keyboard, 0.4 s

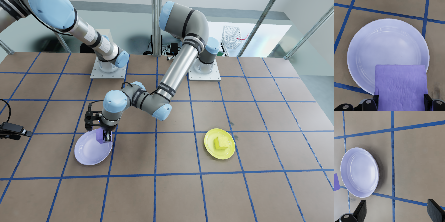R -588 629 214, 45 89 2, -89 46 -2, 88. L -275 696 256, -39 92 -9, -22 0 98, 52. Camera 815, 5 86 50, 100 -6 0

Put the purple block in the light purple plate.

L> a35 f47 s16 x40
